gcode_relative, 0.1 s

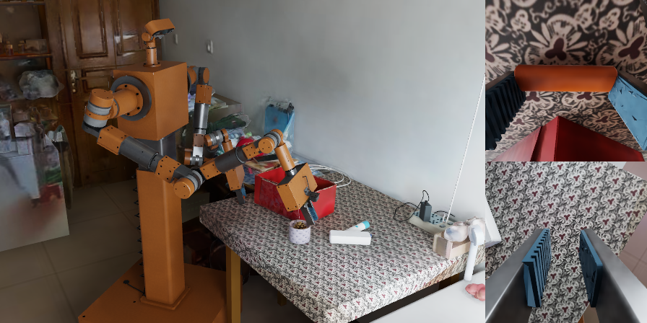R 720 -295 175, 43 4 -90, -13 -99 -10, 21. L 337 106 19, 25 7 -97, -24 97 1, 65. Camera 995 -1672 873, -33 88 -34, 94 35 0

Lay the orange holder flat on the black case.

T1 G91 G1 X0.0 Y0.0 Z0.0 A0.0 B0.0 C0.0 S21.2
T2 G91 G1 X-2.2 Y0.5 Z2.3 A0.0 B0.1 C0.0 S57.8
